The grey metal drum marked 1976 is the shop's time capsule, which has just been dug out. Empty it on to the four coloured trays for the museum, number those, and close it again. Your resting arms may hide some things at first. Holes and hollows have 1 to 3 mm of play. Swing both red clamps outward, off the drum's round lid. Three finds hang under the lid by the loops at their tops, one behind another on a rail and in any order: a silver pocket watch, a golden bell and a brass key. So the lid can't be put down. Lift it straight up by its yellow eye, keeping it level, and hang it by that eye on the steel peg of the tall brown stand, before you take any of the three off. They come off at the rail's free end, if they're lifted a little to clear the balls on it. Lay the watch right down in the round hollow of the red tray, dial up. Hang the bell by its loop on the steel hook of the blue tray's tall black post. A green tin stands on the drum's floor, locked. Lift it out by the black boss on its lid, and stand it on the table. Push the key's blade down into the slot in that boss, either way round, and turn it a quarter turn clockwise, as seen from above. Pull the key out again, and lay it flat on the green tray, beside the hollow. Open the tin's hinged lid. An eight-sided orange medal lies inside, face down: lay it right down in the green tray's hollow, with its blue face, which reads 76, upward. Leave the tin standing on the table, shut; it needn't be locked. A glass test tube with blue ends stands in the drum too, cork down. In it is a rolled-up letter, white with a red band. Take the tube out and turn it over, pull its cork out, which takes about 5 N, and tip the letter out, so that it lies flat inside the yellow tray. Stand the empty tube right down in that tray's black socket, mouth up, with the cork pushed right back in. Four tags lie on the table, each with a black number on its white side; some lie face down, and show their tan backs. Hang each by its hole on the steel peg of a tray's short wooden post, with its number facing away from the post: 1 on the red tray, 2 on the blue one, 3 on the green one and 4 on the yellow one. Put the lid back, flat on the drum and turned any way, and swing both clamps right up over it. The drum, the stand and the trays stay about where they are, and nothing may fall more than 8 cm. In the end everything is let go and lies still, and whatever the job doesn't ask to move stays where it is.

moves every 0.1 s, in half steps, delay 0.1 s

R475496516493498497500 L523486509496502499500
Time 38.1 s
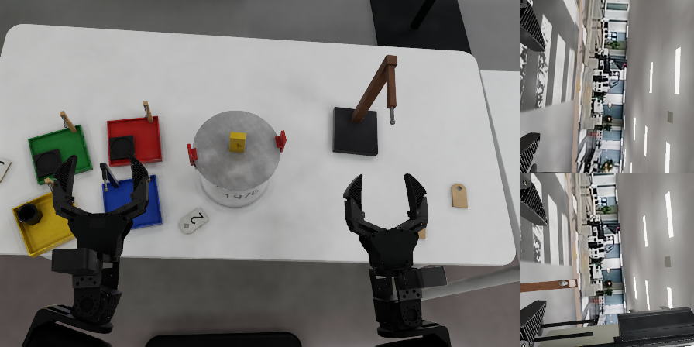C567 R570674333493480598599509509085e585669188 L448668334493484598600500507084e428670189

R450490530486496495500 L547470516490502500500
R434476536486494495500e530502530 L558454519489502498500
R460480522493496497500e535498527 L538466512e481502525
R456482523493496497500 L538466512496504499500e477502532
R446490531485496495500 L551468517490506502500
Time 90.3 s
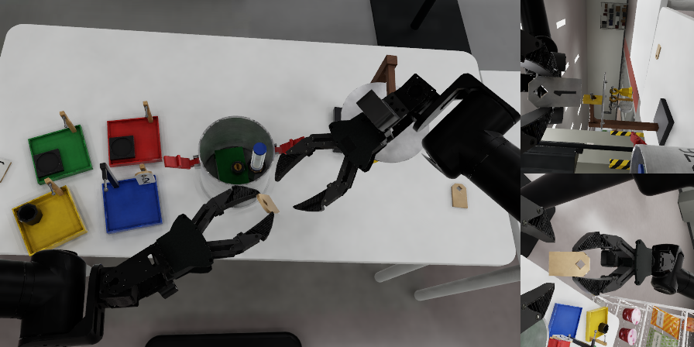C567 R525672314427550453446501584051e613619271 L516669311582511556444502583035e395617262

R521488511 L480454511
R527506502502512500500 L479454515498496500490
R539518493501520498500 L470450519494492501490
R548528487501522494500 L465434525496492501490
R527520485499514496500 L478454513e475482465
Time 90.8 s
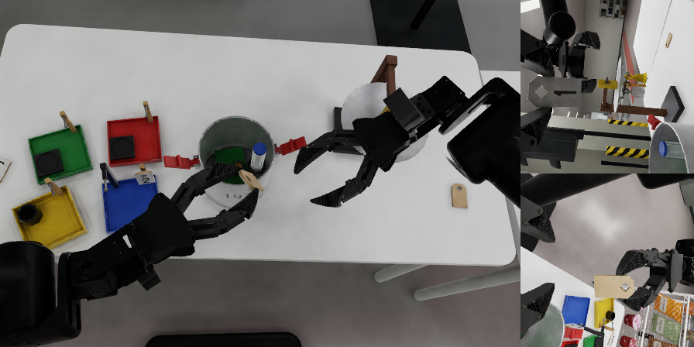C567 R533671316423551462456499590051e618617266 L509656316579514560439506579035e388608255

R529520485499514496500 L471478525496494501490e481494470
R540526487499520496500 L457496543490488500490
R550530484499524494500 L448494551492486502490
R545530483499524496500 L452508550492488502490
R543528482499522496500 L456524549492488502490
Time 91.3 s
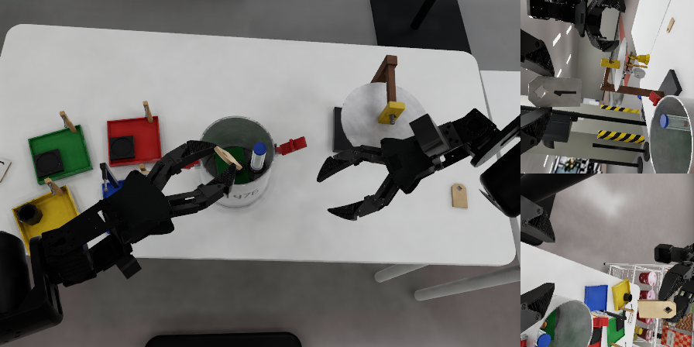C567 R542676315419554478474500596051e628615254 L499654324574520565433511573035e383604248

R543530482499522494500 L456534549492486502490
R527520485499514496500 L471524533494492501490
R528518489500514498500 L473522533494492501490
R536522496499520496500 L464530541492488502490
R546528493499522494500 L458536547490486502490
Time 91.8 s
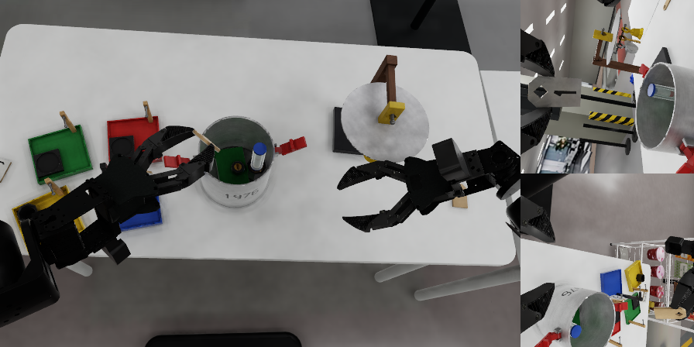C567 R552681314418556493492500600051e634612243 L490661335567525570426514565035e383604249

R527520492499514496500 L470524532494492501490
R526520498498514499500 L472522531494492501490e500510500
R534522506497520497500 L462532542490488502490
R545528506497524495500 L456534549488486503490
R527518500498514499500 L473520533494490501490
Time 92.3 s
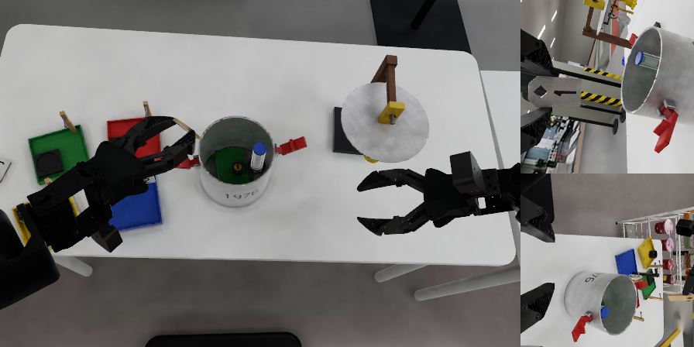C567 R561686316420559508510500600051e636610236 L480670345559533574419518556035e384606250

R527520500498514499500 L473520533494490501490
R535522510497520497500 L462532542490486502490
R543526508497522495500 L456534549488484503490
R527518502497514497500 L470522532492490502490
R527520502498516499500 L471522533493490504490
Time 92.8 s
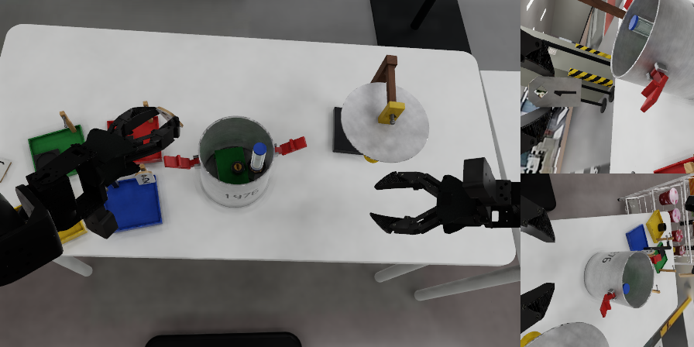C567 R569690319424561520526500597051e638609231 L472677354550540577413521545035e386606254

R535522508497520497500 L464532541488486503490
R542528505497522495500 L456534549488484503490
R525518502498514499500 L469522534492490502490
R527520500496516499500 L474528529492488502490e509514510
R539524509497522497500 L468542532488482503490e514520517
